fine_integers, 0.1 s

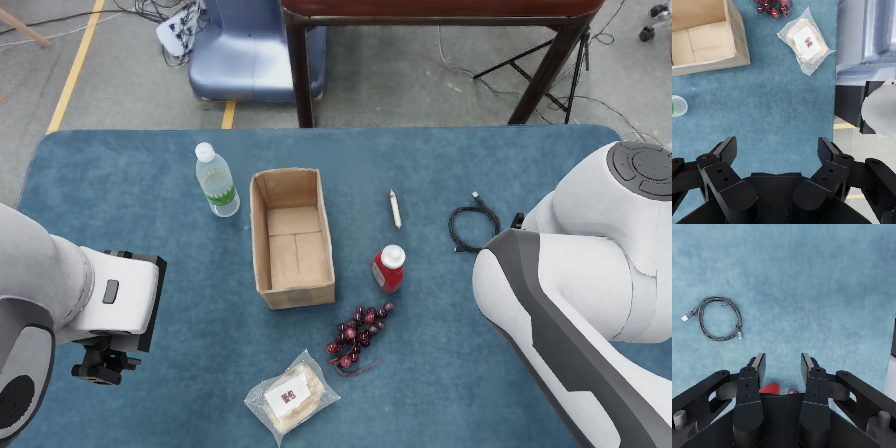R 453 -283 225, 2 -3 -100, -100 -1 -2, 38. L 332 241 315, 1 -1 -100, -100 0 -1, 85. Camera 250 -13 864, 39 1 -92, 4 -100 0
45293,-28312,22474,22240,-22074,496,3821,33209,24149,31472,22192,-22155,239,8495

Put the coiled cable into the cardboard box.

50588,-29690,18218,21885,-20772,2384,3851,33209,24149,31472,22192,-22155,239,8495
